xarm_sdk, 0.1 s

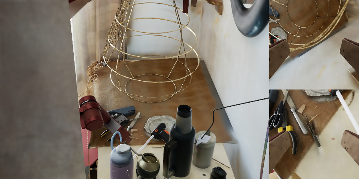R 376 -128 68, 8 55 -83, 95 -29 -10, 74. L 378 385 404, -1 -2 -100, -3 100 -2, 74. Camera 1057 -1087 1084, -45 69 -57, 84 54 0
right.set_servo_cartesian([376.0, -128.1, 68.1, -172.9, -33.2, 68.9])
right.set_gripper_position(850)
left.set_servo_cartesian([377.8, 385.5, 404.1, -179.0, -0.6, -178.1])
left.set_gripper_position(850)

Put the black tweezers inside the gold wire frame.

right.set_servo_cartesian([377.0, -121.2, 65.1, -177.5, -34.4, 76.9])
left.set_servo_cartesian([377.8, 385.5, 404.0, -179.0, -0.6, -178.1])
